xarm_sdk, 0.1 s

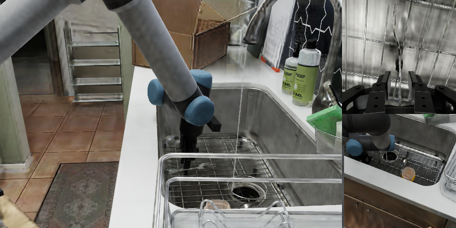R 622 -75 69, -11 8 -99, -57 -82 -1, 24. Camera -108 -659 648, 68 61 -40, 66 -75 0
arm.set_servo_cartesian([622.5, -74.7, 69.3, -179.6, 7.8, -34.9])
arm.set_gripper_position(239)

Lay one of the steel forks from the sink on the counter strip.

arm.set_servo_cartesian([618.2, -73.0, 57.3, -179.6, 8.1, -34.8])
arm.set_gripper_position(238)
